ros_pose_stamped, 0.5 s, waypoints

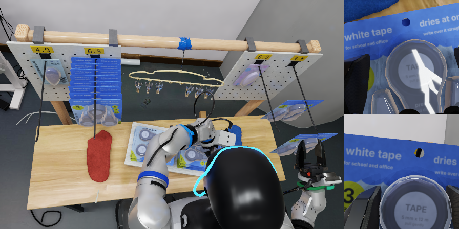R 194 -339 336, 87 10 49, 5 -99 11, 46. L 241 -136 102, -18 -52 -83, -95 30 2, 63. Camera -5 194 939, 41 -19 -89, -4 -98 19
right_pose: {position: {x: 0.1945, y: -0.3394, z: 0.3358}, orientation: {x: 0.501, y: 0.060, z: 0.863, w: 0.003}}
right_gripper: {position: 0.0461}
left_pose: {position: {x: 0.2415, y: -0.1359, z: 0.1016}, orientation: {x: 0.568, y: -0.771, z: 0.163, w: 0.237}}
left_gripper: {position: 0.0633}

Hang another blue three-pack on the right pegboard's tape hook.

right_pose: {position: {x: 0.2022, y: -0.3406, z: 0.3405}, orientation: {x: 0.499, y: 0.056, z: 0.865, w: 0.002}}
right_gripper: {position: 0.0277}
left_pose: {position: {x: 0.2401, y: -0.1351, z: 0.0900}, orientation: {x: 0.562, y: -0.776, z: 0.161, w: 0.235}}
left_gripper: {position: 0.0277}
